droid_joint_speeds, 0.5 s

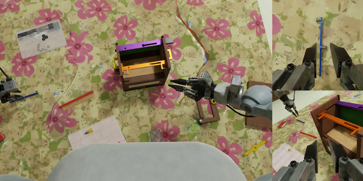R joints 3 21 -93 97 70 27 -28, 362 -132 290, 31 88 -36, 88 -41 -24, 20. L joints 50 -35 -3 -51 7 -8 59, 385 523 80, 14 -26 -96, -93 -36 -4, 20. Camera 97 6 1200, 26 0 -97, -2 -100 0

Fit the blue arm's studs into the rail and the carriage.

[-0.50, 0.20, 0.07, -0.31, 0.55, 0.55, -0.51, 0.81, -0.17, -0.11, 0.14, 0.17, 0.18, 0.00, 0.00, 0.81]
